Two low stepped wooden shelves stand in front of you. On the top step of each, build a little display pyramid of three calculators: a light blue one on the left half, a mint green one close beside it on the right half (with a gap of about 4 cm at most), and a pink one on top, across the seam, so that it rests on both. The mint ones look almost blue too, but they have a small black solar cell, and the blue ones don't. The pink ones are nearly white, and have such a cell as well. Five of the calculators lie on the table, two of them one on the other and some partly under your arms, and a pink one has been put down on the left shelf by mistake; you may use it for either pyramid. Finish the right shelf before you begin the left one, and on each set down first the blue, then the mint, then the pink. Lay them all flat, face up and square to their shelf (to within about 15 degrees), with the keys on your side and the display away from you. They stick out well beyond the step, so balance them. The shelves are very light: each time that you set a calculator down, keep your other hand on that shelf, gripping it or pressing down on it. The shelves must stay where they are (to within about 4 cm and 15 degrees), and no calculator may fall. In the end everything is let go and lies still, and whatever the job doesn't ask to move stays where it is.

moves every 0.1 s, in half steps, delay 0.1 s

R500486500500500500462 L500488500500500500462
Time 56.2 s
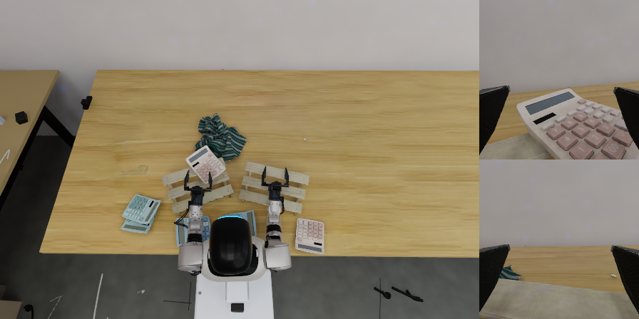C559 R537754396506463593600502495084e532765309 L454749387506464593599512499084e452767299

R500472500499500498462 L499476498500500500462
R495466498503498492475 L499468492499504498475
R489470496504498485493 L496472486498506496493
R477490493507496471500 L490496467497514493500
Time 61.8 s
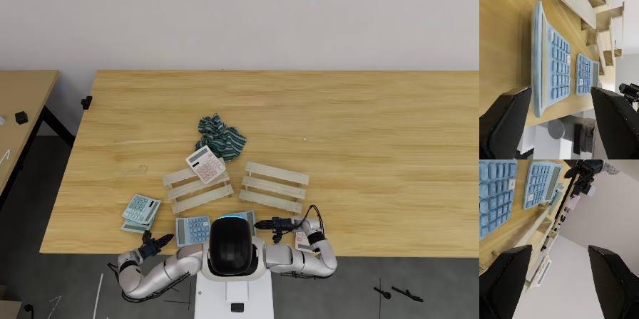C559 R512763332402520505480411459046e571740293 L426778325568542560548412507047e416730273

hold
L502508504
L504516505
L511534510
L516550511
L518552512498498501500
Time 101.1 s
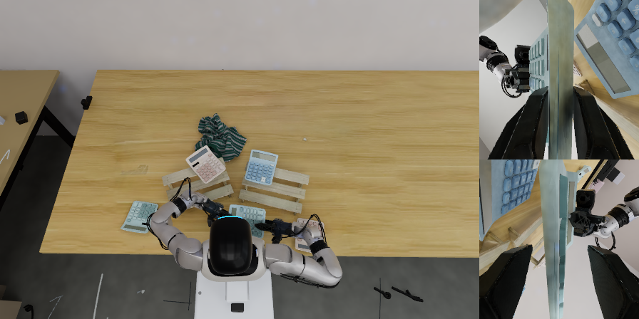C559 R514765334408529526462421452046e572735285 L492772340586536465488582555016e426734327

R500500500500500500460
R500500500500500500467
R500500500500500500487
R500500500500500500488
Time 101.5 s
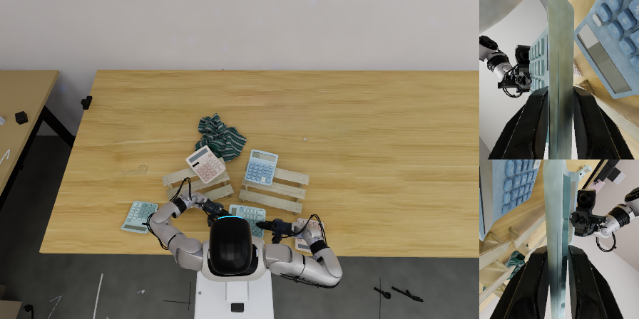C559 R514765334408529526462421452013e572735285 L492771340586536465488583555016e426734327

R500500500500500500488
R500500500500500500488
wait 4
L500500500500498500531
L500502500500500500531
L499500498500500500525
L499502498500500500507
hold
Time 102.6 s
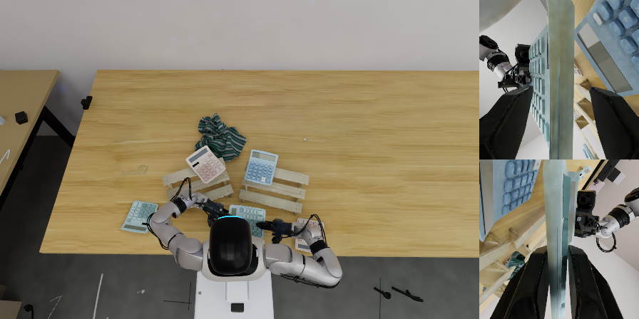C559 R514765334408529526462421452013e572735285 L493771340587536465489582555046e426734327

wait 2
L493498503
L485496506
L468488512
L456482519
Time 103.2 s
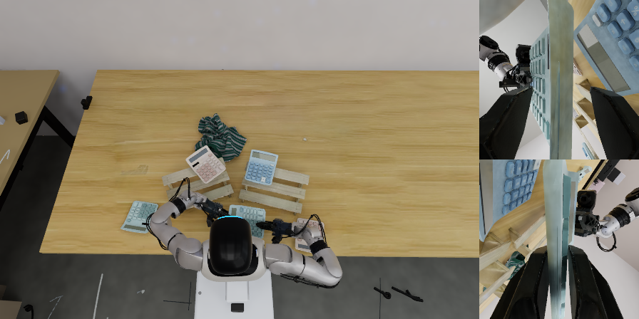C559 R514765334408529526462421452013e572735285 L491771340587535465489582555046e426733327

R502496505501504502490 L446480521
R506494508500508504490 L446480521
R516488526500520509490 L457486517
R525482542499530513490 L469490514
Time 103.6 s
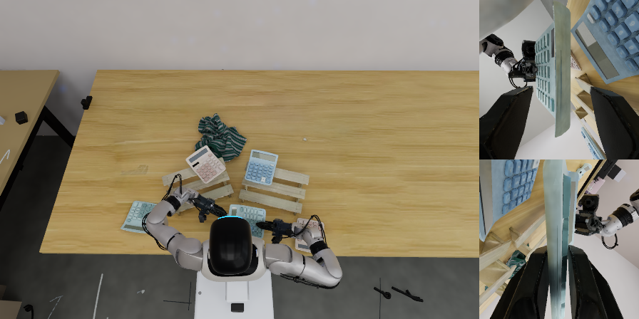C559 R514765335408528528462420454013e572736284 L483767343587535465489582556046e424730326

R532476554499538518490 L497500508500496504500
R535474555500540520490 L519506509501492508500e503488507
R537476556500542520490 L536508513504490509500e510490513
R539478555500542520490 L542508517505490507500
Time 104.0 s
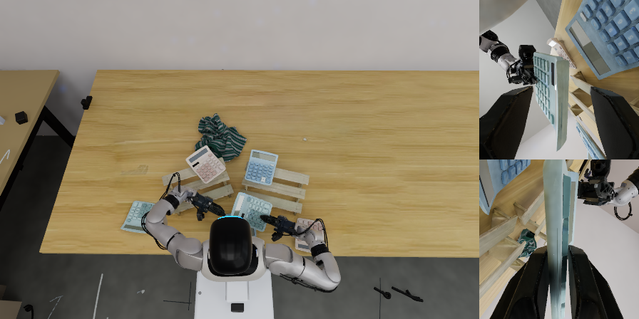C559 R520761344415518549462415465013e571738281 L483767346586540469484580557046e424728327

R539478555499542518490 L541512524506490508500
R540480552499542518490 L541510530506490508500
R539482550499542518490 L540508537508490509500
R541484548500542520490 L537508540509488511500
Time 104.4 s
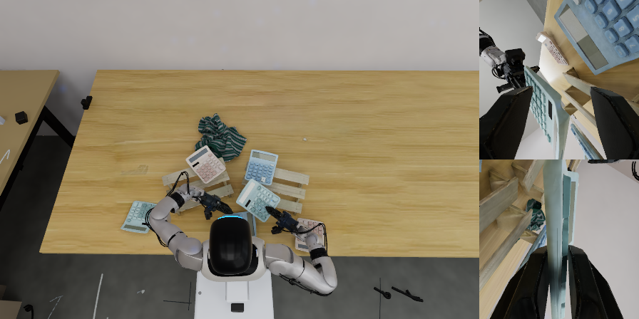C559 R526759352428510569464410475013e568742279 L490770350585546474477577559046e428729330

R540484546500542520490 L536508543511488510500
R540484546499540518490 L536508543509488511500
R537486545499540518490 L534508544511488510500
R534486544502540519490 L533506545511488510500
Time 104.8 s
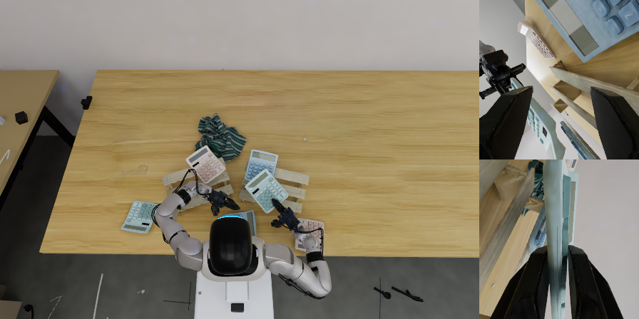C559 R533757360447504585470406485013e564747277 L497772356583553482468571562046e433730334

R535490539500540520490 L533506545511490510500
R534492538499538518490 L533506547511490510500
R534494538499538518490 L532508547511490510500
R531494537501540517490 L529508546511488510500
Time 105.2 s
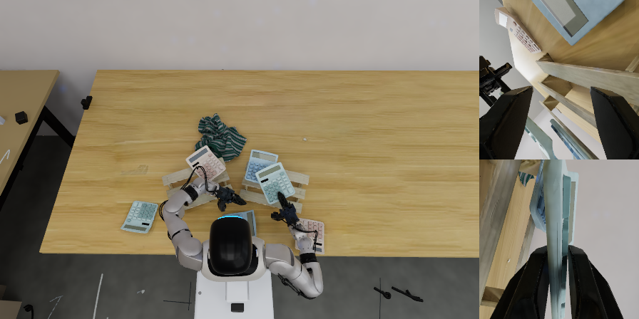C559 R539756367470499595479402493013e559753278 L503774363580559490460565565046e439730337

R532498534500540515490 L523510538508490508500
R532498534499538513490 L517512530507492506500
R531498532499538513490 L512520523504496505500
R529500531501536513490 L506526519504498505500
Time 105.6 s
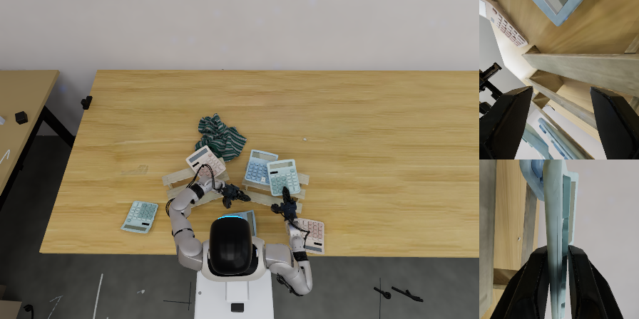C559 R546757374495499600490400498013e552759281 L507777367578562495455561565046e444731339

R518500521501524506490 L502520514
R514500516502518504490 L500520509
R510498513502516504490 L500524504
R508496514502516504490 L499524503
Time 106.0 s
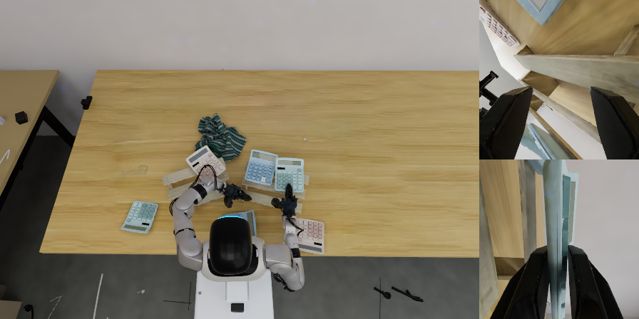C559 R550758377511500599497400500013e547763284 L507781369578563496454560566046e446732340

R506494513501514502490 L498522505
R501494513503510501490 L499518503503500503500
R500494511503508501490 L499518503
R500494511503508501490 L498520501
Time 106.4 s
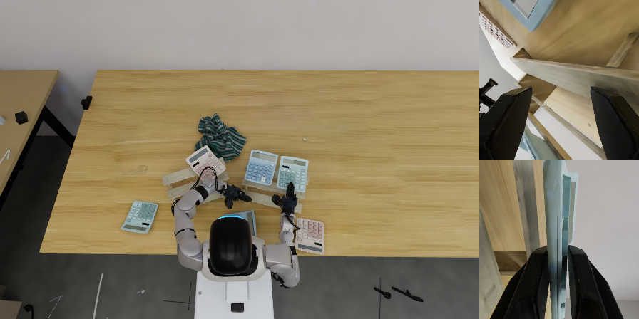C559 R553759378520501598501400501013e544765287 L508783369578562497455560566046e448734339

R499492512503508501490 L496524500
R495490509 L495522498
R492488506 L491522495499500507500
R489488505502496495490 L491522495497500508500
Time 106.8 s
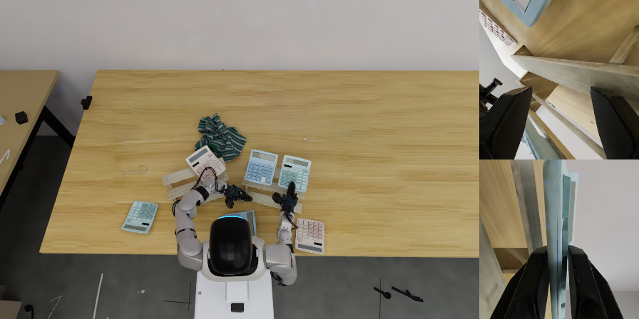C559 R554759379524502597503400501013e542766288 L508783370580560498457560567046e448734339

R487486506504496494490 L491522495497500508500
R487486506505496496490 L490522493497500508500
R487486506505496496490 L490520493498500510500
R488488503503496497490 L490522493498500510500
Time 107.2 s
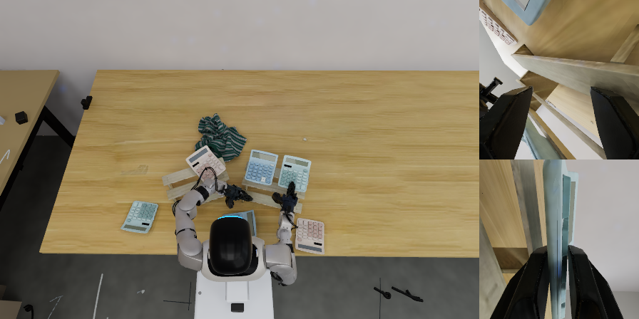C559 R554759379524502597502400501013e542766289 L509783370580560498457561567046e448734339

R492490501 L489522494498500510500
R496492500 L489520494498500510500
R498498501 L489520494498500510500
L489522494498500510500
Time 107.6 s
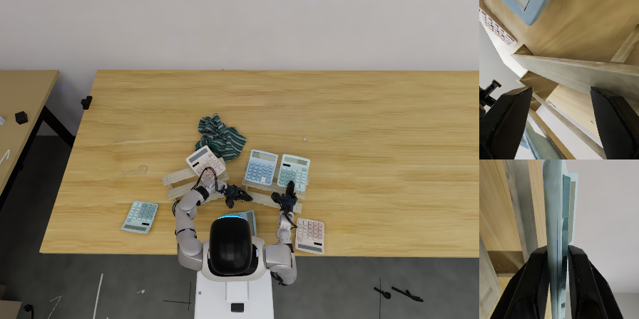C559 R553758380523500597501400500013e542766289 L509783370580560498457560567046e448734339

L489520496498498510500
L489520494498498510500
L489520494498500510500
L489520494497500508500
L489522494497500508500
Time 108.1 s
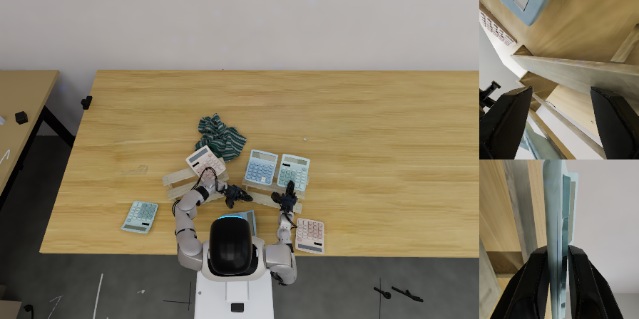C559 R553758380523500597501400500013e542766289 L509783370580560498457560567046e448734339

L489520494497500508500
L491520495497500508500
L491518495497500508500
R500504500 L491518495497500508500
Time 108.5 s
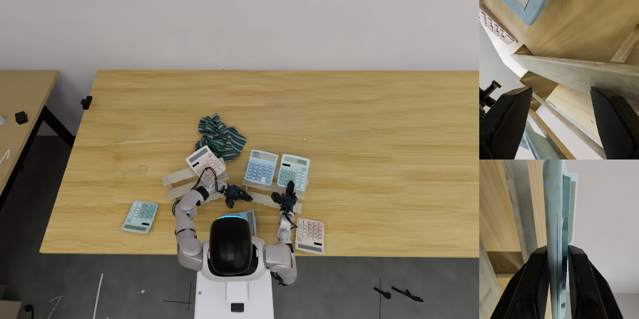C559 R553758380523500597501400500013e542766289 L509783370580560498457561567046e448734339

R501508502 L491518495499500507500
R499516503502502499490 L491518495499500507500
R499522503 L491518495499500507500
R497520503 L491518495499500507500
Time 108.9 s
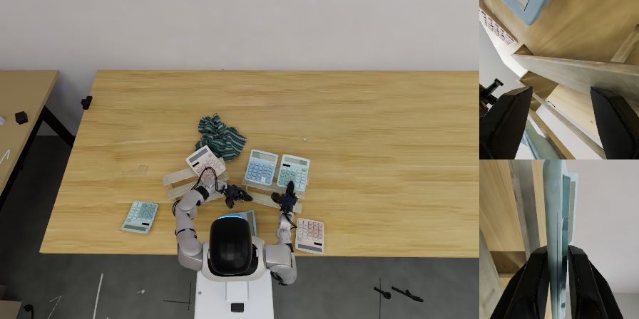C559 R553759380523500597500400500013e542766289 L509783370580560498457561567046e448734339

R497516503 L491518495499500507500
R497514503 L491518495499500507500
R497516503503502501490 L491518495499500507500
R497514503 L491518495499500507500
